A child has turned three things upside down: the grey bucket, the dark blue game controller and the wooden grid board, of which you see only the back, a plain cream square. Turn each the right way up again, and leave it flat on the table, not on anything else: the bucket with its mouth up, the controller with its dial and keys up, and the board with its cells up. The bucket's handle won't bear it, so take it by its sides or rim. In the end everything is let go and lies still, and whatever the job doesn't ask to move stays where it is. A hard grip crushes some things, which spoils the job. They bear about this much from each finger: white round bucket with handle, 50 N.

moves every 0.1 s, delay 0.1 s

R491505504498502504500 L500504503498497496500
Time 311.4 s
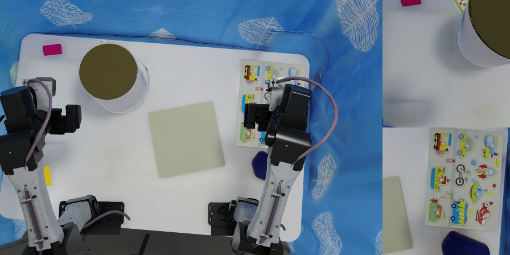C583 R550772296503591542600499496094 L412769298502588547600499497094

R483510509495504507500 L499508506496493492500
R472516514492507511500 L499513510494489487500
R466517517491509514500 L500514512494486484500
R464515517492512515500 L501513512494485482500
R462512518492513516500 L502512512494484480500
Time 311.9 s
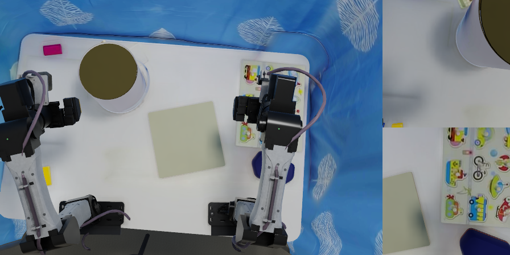C583 R541779300495595530599509489094 L411775301507591540599488510094

R460509518492513516500 L502512513494484480500
R459508520493513516500 L502510514494484480500
R459507520493513516500 L502509514494484480500
R459505519493513517500 L501507515495483480500
R458505520492513517500 L501504516496483480500
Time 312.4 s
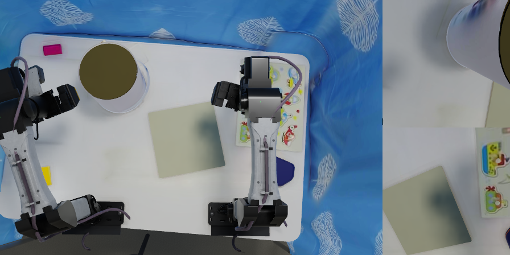C583 R526787306482597516594522473094 L410783305521593530589469534094

R457505520492513517500 L501502516496483481500
R456505521491513517500 L501502516496483481500
R456504521491513517500 L500502516496483481500
R455503521491512517500 L500502517496483480500
R455503521491512517500 L500502517496483480500
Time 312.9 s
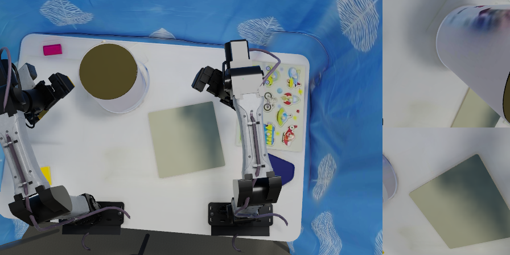C583 R513792312469595505585530457094 L409788308533590527573457553094

R454503521491512517500 L500502518495483480500
R454503521491512517500 L500501518495483481500
R454503520490512517500 L501501518495483481500
R454502520489512517500 L502501518494483480500
R454502520489511518500 L503502519494484480500
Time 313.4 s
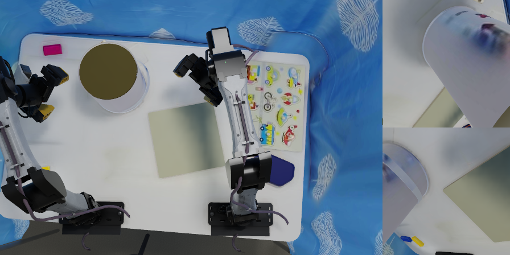C583 R496798320452588497571536439094 L408794313549584526546451574094

R453502520488511518500 L503503520494484480500
R453502520488511518500 L505503520493485480500
R452501520487511518500 L506503520493485480500
R452501519487511518500 L509505521493485480500
R455500518487510517500 L511504520493486481500
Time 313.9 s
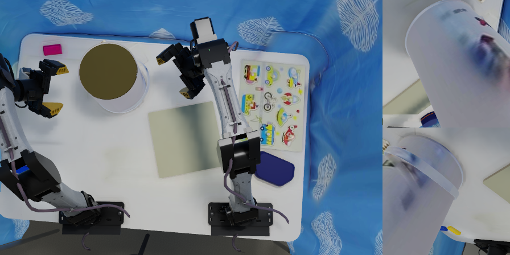C583 R482803327438578492556537426094 L410799318561576524523454585094

R465497512490507513500 L510502515494490484500
R470495510491506512500 L512504512494492485500
R472494511493505511500 L513504511495493486500
R473495511493505511500 L513504510495494487500
R475497508494504509500 L514505508494495488500
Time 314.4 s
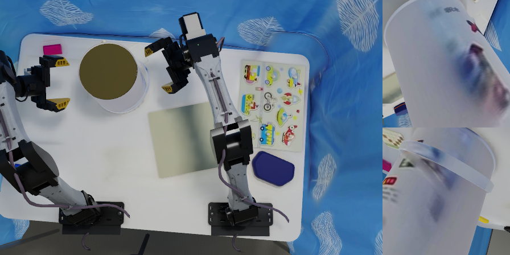C583 R471806333427568490543533416094 L412802322569567527504459591094

R480496506495502508500 L513504507496497490500
R482494505496502507500 L512504506496498491500
R483494506497501507500 L511503505497498492500
R483494505497501506500 L512504506497498492500
R483495505498501506500 L513504505497498492500
